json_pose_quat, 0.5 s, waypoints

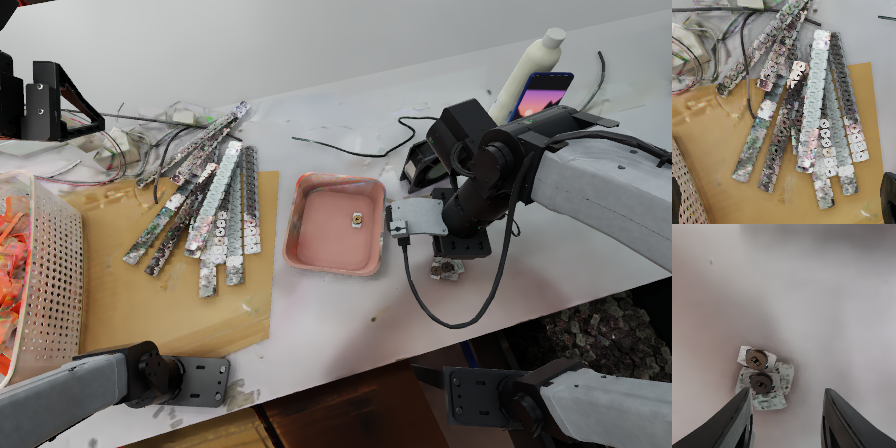R 227 -155 86, -3 7 -100, 100 7 -3, 35. L 269 320 308, 46 0 -89, -1 -100 0, 98. Camera 56 -4 554, 39 4 -92, 5 -100 -2
{"right": {"position": [0.227, -0.155, 0.086], "rotation": [0.037, -0.681, -0.731, -0.015], "gripper": 0.035}, "left": {"position": [0.269, 0.320, 0.308], "rotation": [0.001, -0.972, 0.004, -0.235], "gripper": 0.098}}

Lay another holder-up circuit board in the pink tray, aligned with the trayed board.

{"right": {"position": [0.214, -0.186, 0.067], "rotation": [0.011, -0.653, -0.757, -0.002], "gripper": 0.034}}
